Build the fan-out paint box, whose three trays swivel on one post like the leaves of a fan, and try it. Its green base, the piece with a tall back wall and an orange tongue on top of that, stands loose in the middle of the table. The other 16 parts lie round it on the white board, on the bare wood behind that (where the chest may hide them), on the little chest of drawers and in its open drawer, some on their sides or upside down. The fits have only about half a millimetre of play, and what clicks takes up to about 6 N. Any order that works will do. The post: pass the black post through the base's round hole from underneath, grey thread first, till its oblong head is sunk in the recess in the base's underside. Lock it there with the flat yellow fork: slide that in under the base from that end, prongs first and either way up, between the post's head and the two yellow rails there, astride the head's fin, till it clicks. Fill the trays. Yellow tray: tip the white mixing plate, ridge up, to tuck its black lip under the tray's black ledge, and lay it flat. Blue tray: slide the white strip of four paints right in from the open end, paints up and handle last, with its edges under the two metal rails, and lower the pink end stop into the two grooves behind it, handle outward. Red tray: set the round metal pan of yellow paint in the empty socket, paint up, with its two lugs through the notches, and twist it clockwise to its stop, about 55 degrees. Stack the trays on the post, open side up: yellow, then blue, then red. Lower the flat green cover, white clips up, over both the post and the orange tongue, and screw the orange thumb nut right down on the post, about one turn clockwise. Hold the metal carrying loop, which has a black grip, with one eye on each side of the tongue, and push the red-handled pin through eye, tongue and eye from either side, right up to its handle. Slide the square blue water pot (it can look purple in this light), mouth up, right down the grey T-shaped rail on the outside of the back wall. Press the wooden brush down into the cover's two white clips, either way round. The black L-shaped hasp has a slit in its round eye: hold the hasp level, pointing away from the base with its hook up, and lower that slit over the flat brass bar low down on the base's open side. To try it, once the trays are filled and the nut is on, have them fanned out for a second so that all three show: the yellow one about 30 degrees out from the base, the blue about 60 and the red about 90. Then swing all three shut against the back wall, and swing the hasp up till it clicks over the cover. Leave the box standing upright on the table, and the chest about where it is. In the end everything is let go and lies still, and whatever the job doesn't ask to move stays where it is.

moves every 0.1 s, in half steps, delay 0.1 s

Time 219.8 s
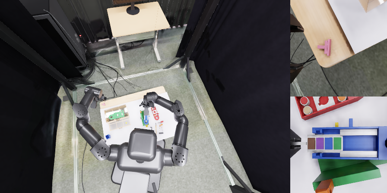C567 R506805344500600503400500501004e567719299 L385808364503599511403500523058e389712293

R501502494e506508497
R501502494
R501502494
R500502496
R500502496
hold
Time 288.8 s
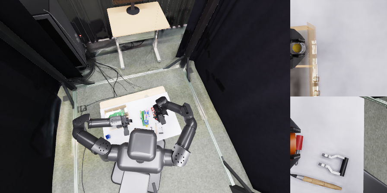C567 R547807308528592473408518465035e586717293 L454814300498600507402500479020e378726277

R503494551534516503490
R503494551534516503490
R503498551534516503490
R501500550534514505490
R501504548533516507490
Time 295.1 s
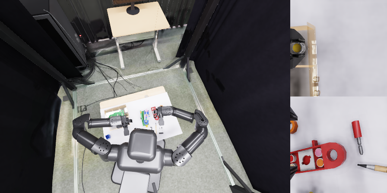C567 R538803330502596527401505489075e604715280 L454814300498600507402500479020e378726277

R484504476488484501500
R484502476488484501500
R489502485494490501500
R495502489496492502500
R493502487494492501500
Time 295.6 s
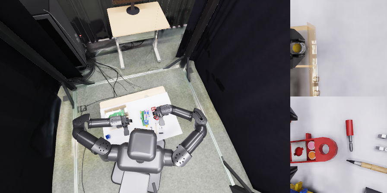C567 R535803325498598519403502477075e602714282 L454814300498600507402500479020e378726277

R491502487492492499500e489488511
R491502487494492501500
R493502487494490501500
R493502487494490499500
R495502493496494500500
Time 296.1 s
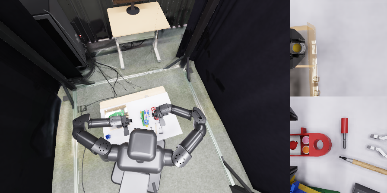C567 R533804322496599513405500470075e600712284 L454814300498600507402500479020e378726277

R498502498
hold
hold
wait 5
R503520488500500500491
R506536478500500500491
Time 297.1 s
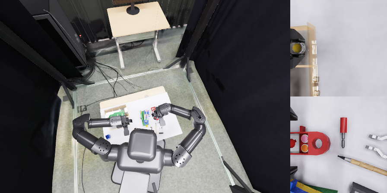C567 R533804322496599513405500469073e600713284 L454814300498600507402500479020e378726277

R509540473498500500493
R506534478
R503528486
R503526490
R503522492
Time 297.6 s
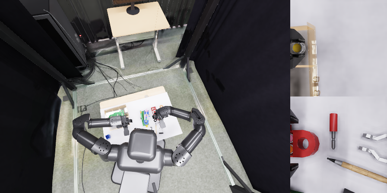C567 R535812318496599513405500468067e601716283 L454814300498600507402500479020e378726277

R501518494
R498518496
R500518498
R500518498
R500514498
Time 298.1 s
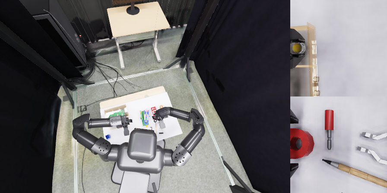C567 R535816318496599513405500469067e600718283 L454814300498600507402500479020e378726277

R500508496
R500504498
hold
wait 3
R500500498500500500460
R500500498500500500460
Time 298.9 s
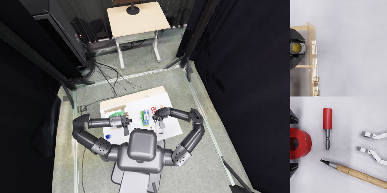C567 R535817318496599512405500469056e600719283 L454814300498600507402500479020e378726277

R500500500500500500460
R500500500502500500460
R500500500502500500460
R500500498500500500460
hold
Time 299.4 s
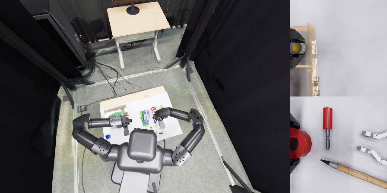C567 R535817318496599513405500469051e600718283 L454814300498600507402500479020e378726277

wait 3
R494466497500504500490
R486432497498506500490
R456410502502512500490
R432408501504520500490
R413416490502522502490
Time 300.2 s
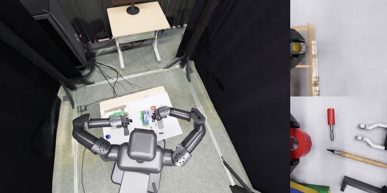C567 R528803315499599511402501479051e599715284 L454814300498600507402500479020e378726277

R411422489502524502490
R429446491502518502490
R450472495502510502490
R466486497502508500490
R472490495502506500490
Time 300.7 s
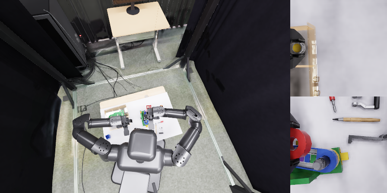C567 R513792313500599512400501494051e593714289 L454814300498600507402500479020e378726277

R476492494500504502490
R482492496500504502490
R484492498500504500490
R482494498500504500490e487492509
R482494498502504502490
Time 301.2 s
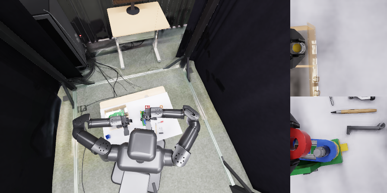C567 R508791312500599512400501499051e590715291 L454814300498600507402500479020e378726277

R488492501502504500490
R494494501
R496496502
R498496504
R498496504
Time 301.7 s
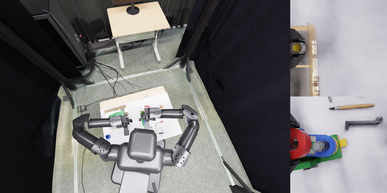C567 R507790312501599512400501500051e588714292 L454814300498600507402500479020e378726277

R500496504
R500496504
R500496504
R500496504
R500496504
R500496502
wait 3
R498498480
R496496463
R493498465
R497502472
